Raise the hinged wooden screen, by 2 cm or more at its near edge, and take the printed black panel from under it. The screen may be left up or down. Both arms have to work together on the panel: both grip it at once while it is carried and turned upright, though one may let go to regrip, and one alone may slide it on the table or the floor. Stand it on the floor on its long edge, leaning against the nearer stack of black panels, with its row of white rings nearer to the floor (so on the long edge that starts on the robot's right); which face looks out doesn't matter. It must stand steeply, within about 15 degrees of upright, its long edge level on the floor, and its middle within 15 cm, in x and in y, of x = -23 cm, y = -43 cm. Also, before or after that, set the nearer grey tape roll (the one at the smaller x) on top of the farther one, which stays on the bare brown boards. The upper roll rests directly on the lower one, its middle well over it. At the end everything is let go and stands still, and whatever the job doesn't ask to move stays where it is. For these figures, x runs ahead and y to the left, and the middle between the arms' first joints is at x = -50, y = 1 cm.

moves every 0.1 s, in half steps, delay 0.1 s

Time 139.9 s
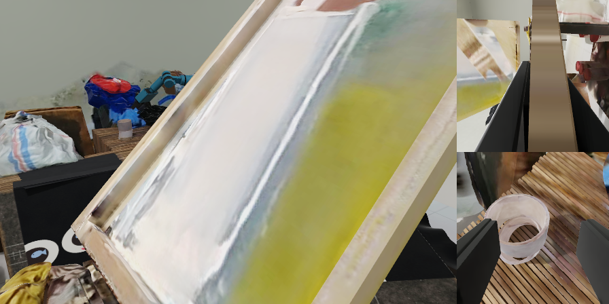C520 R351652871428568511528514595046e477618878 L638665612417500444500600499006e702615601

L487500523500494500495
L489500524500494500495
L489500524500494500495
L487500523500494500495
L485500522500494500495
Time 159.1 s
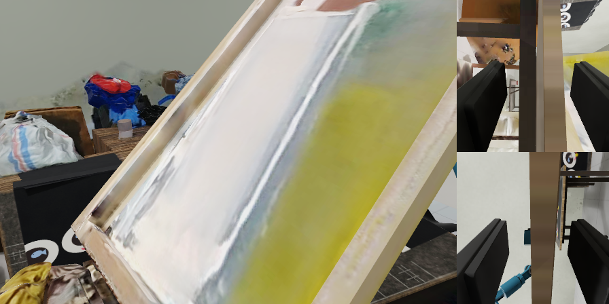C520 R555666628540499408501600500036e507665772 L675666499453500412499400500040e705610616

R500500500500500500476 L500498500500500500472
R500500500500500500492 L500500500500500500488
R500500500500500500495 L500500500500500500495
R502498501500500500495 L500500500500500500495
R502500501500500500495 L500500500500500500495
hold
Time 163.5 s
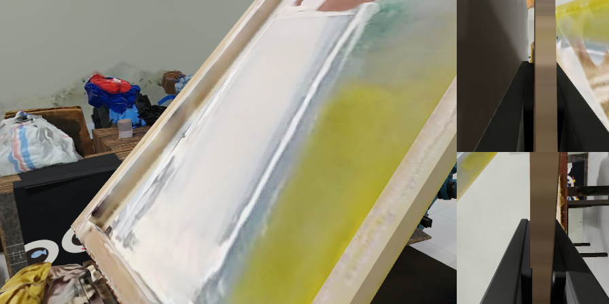C520 R518651641529500404503600501006e490662789 L626649503436502423497400500006e705601611

R481492510 L473494503500504500495
R481492510e489496513 L471492504
R481494510499502502495 L471494504500504500495
R481494512499504502495 L471492504502506501495
R483494511 L471492502
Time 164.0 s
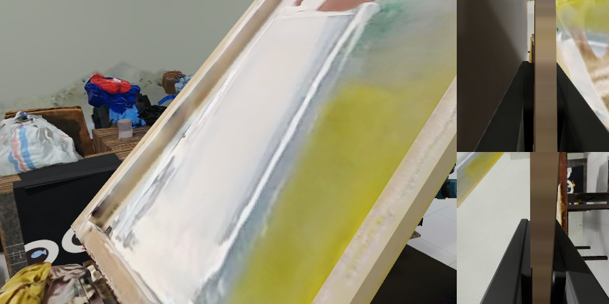C520 R514649644526501403503600502006e489663791 L619648504433503426497400499006e705602609

R483494511499504502495e489496513 L471492502500504500495
R481494510 L471494504
R481494510 L471494504499504502495
R486496508499502502495 L482494502
R491496507e512512507 L482496502502504501495
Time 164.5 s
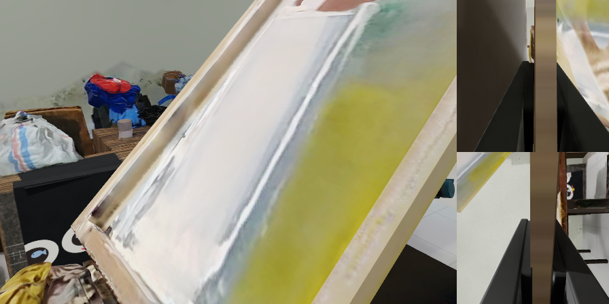C520 R509648646524501403504600502006e486662795 L612647505431503428497400499006e704602607

R488496510497504501495 L475496504
R485494512 L471494504500504500495
R485494512499502502495e495500513 L471492504500506500495
R484494513499504502495 L471492504
R484494513 L471494504500504500495
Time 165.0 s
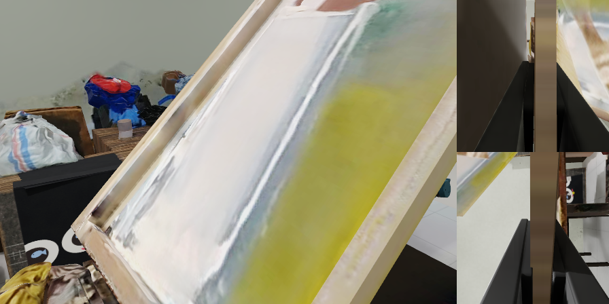C520 R506648649521501402504600502006e488664797 L605646505428504431496400499006e703602604

R484494513499502502495e493498514 L473494505499504502495
R485494512499502502495 L471494504501504503495
R485496512500504500495 L471494504502506501495
R484496513 L471494504
R486496514499504502495 L471494504500504500495
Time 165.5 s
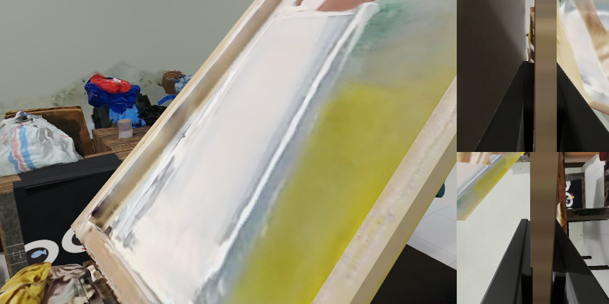C520 R502647652519501402505600502006e489665800 L598645506426504433495400499006e702603601

R486494514 L471494504500506500495
R489496513499504502495 L473494505
R487496512 L470494506502504501495
R486496514497504501495e499502515 L471494504501506503495
R486496514 L471496504
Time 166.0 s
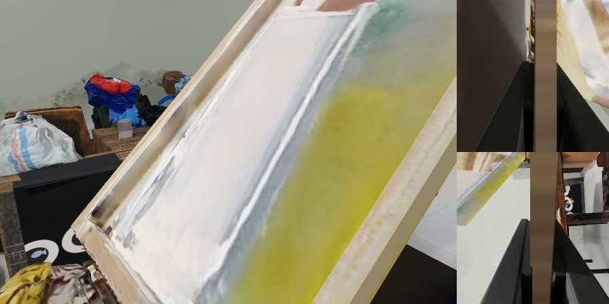C520 R498646656515501401505600502006e490667803 L591644507423505436495400499006e700604598

R490498509 L480496503500502500495
R490498509500502500495 L480496503500504500495e494496487
R491496512500504500495e516512508 L475496504
R490496515 L473496505502504501495
R488496515499504502495 L470494506502506501495e492498482
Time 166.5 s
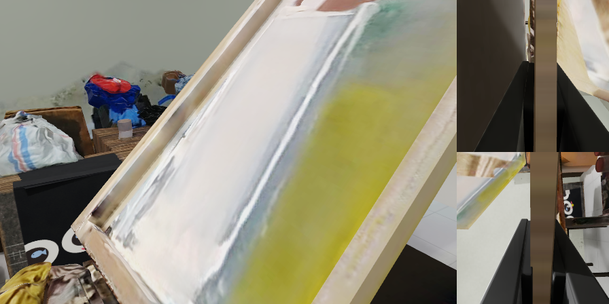C520 R496646659513501401506600502006e490668806 L584643508421505439494400499006e698605594

R488496515e514510509 L470496506500506500495
R488496515500504500495 L471496504500506500495
R488496515 L471494504
R491498514500504500495 L473496505500504500495
R489498513 L472494507502504501495
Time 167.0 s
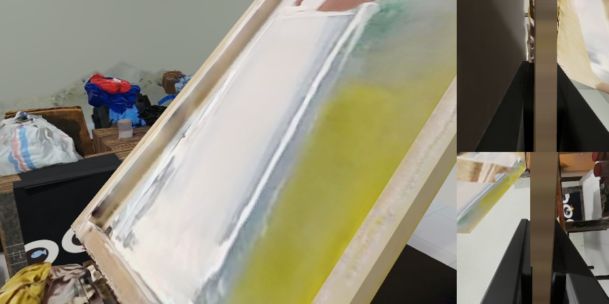C520 R493645663510501400507600502006e493670809 L577642509418506443494400499006e696606590

R491498514497504501495e503502514 L472496507503504499495
R490498515 L470494506500506500495
R490500515499504502495 L470494506
R490498515 L471496504502504501495
R490498515500504500495 L473496505502506501495e487494478
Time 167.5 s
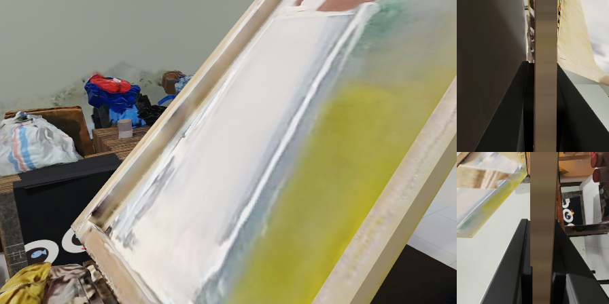C520 R490646666506501400508600501006e495671813 L569642511416507446493400499006e694607586

R491498514 L472496507500506500495
R491498514500504500495 L472498507501504498495
R494498511 L482496504
R497498509 L482496504502504501495
R493498512499504502495 L475496505
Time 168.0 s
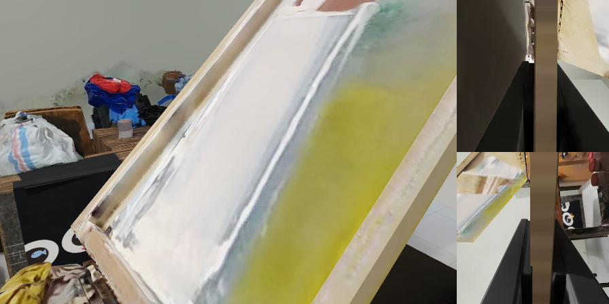C520 R488646670504501400509600502006e497673815 L563641512414508449491400499006e691608582

R493500514e518510509 L470496506500504500495
R493498514500504500495 L472494507500506500495e485494477
R492498516 L472496507501506498495e485490477
R493500514498504499495 L469498508
R492500516 L470496506500504500495
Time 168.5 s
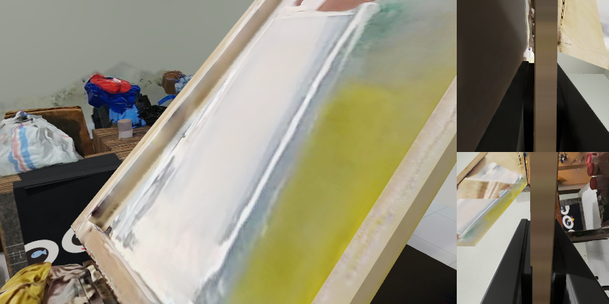C520 R486646673500502400511599502006e500675817 L556641513412510453490401499006e688607577

R492500516500504500495 L472494507502506501495e483492477
R495498509 L483498505
R497500509 L483498505500504500495
R495500513500504500495 L475498505
R493500514 L469498508501504498495
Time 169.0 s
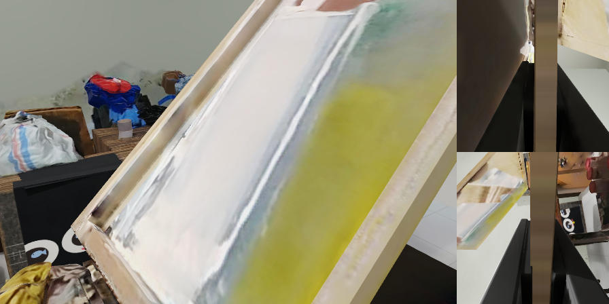C520 R485646676498502400511599501006e502676820 L550641515411510456489401500006e684608573

R494500515500504500495e508504512 L471494509501506498495e484494481
R494500515500504500495 L471494509
R494502515498504499495 L471498509501504498495
R492502516 L472494507500506500495e480490478
R494502515500504500495 L472496507501506498495e480488478
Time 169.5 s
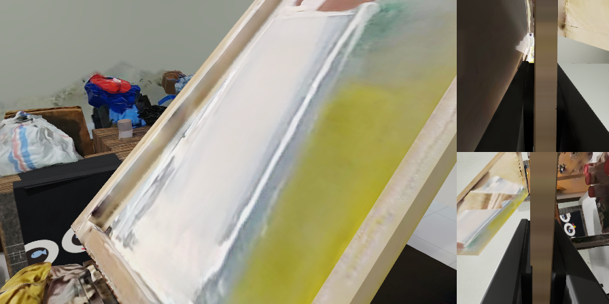C520 R483647680494502400514599501006e506677822 L543640517409512460487401500006e680609569

R497500509 L481500506
R497498509 L481496506502502501495
R495500513500502500495 L476496506502504501495
R496502516500504500495 L471496509501506498495
R496504516498504499495 L471498509
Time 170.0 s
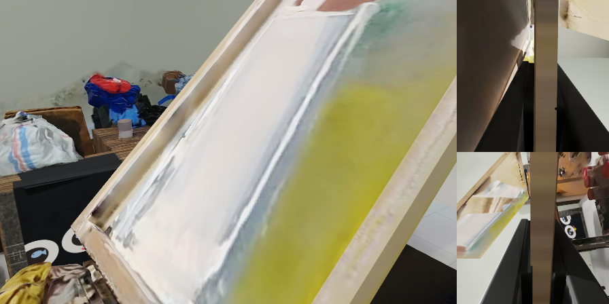C520 R482648684492502400515599501006e508678825 L537640518408514464485401500006e676608565

R494504515501504498495 L471498509501504498495
R494502515501504498495 L471494509501506498495e480490480
R496502516 L471496509
R497504514500504500495 L473498509501504498495
R496504516500504500495 L473496509501506498495e477486481
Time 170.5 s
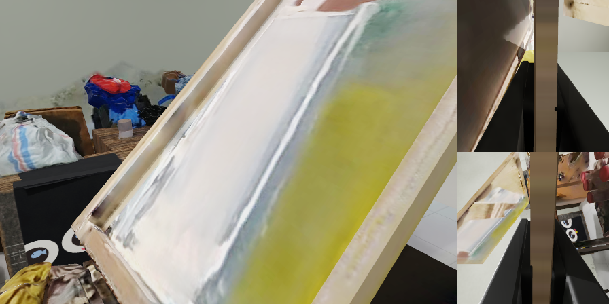C520 R480649688488502401518598500006e512680828 L529640520407516467482402501006e671609561

R499504515499504497495 L471496509501506496495e477486481
R496506516499504497495 L471500510
R496506516499504497495 L472496511501504498495
R496506516 L471492510501504498495e477482481
R499504515501504498495 L471496510500504496495e475484480
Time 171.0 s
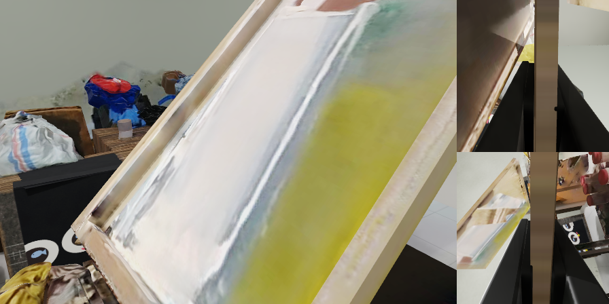C520 R480651692485502401521598499006e517681830 L522640523406519471479402502006e666608557

R499506515501504498495 L472500511503504497495
R499504515499504497495 L473498509501506498495
R498502510 L483498506
R500504511499502497495 L482498508501504496495
R499508515500502496495 L477498511502504494495e484510492
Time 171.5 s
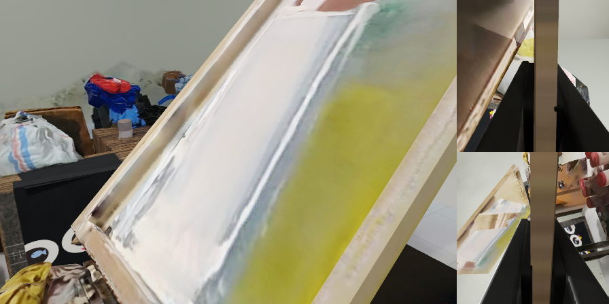C520 R479652695482503402524597498006e521682832 L516640525406523475476403502006e660605553

R501510515500504496495 L472498511500504496495e480514490
R501508515 L472492511499504497495
R501508515499502497495e513500516 L472494511500504496495
R498508516500504496495 L472496511500504496495
R500510517500504496495 L472496513500504496495
